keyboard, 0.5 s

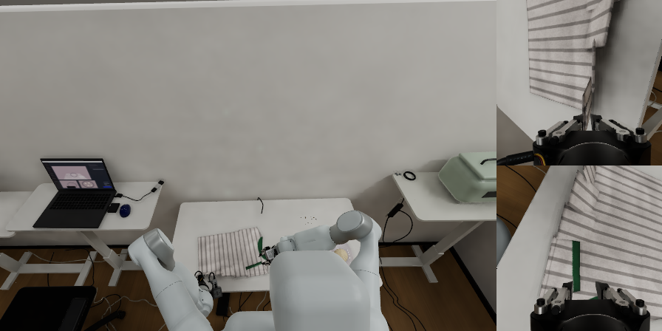R 44 1290 536, -42 89 16, -31 -31 90, 35. L -272 1291 451, -22 75 62, 18 66 -73, 12. Camera 1356, -1 72 70, 100 2 0

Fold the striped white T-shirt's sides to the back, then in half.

R> a2 f18 w1 x1 L> r3 w2 x12
